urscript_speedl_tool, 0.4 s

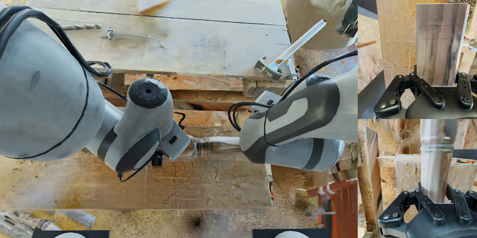R 262 732 236, -2 100 0, 6 0 -100, 52. L -57 729 219, -2 100 -1, -6 1 100, 68. Camera 840, 1 92 40, 100 -1 0

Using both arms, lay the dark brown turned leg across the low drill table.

speedl(in_tool([0.023, 0.043, 0.076, 0.00, 0.00, 0.00]), a=5) # right
rq_move(221) # right
speedl(in_tool([-0.022, -0.044, 0.076, 0.00, 0.00, 0.00]), a=5) # left
rq_move(177) # left
